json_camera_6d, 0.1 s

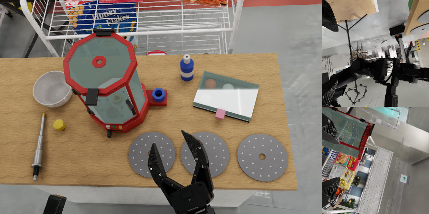R 15 67 666, -37 -90 24, 86 -43 -27, 71. L -84 359 663, 99 15 -7, -3 -24 -97, 90. Camera 851, -9 -43 -90
{"right": {"position": [0.015, 0.067, 0.666], "rotation": [-0.344, -0.111, -0.932, 0.862, -0.430, -0.266], "gripper": 0.071}, "left": {"position": [-0.084, 0.359, 0.663], "rotation": [0.165, -0.958, 0.233, -0.031, -0.241, -0.970], "gripper": 0.090}}

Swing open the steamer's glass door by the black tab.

{"right": {"position": [0.008, 0.058, 0.687], "rotation": [-0.466, 0.028, -0.884, 0.739, -0.537, -0.407], "gripper": 0.029}, "left": {"position": [-0.084, 0.359, 0.663], "rotation": [0.165, -0.958, 0.233, -0.031, -0.241, -0.970], "gripper": 0.090}}
